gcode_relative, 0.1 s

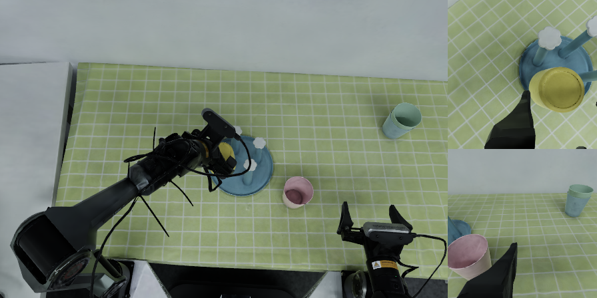R 170 -298 144, 94 -3 -35, -3 -100 0, 100. L 289 58 157, 37 -30 -88, -63 -78 0, 77. Camera -24 34 945, 38 1 -92, 4 -100 0

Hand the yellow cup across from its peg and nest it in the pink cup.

T2 G91 G1 X1.8 Y-2.3 Z-4.1 A0.0 B0.0 C0.0 S76.3
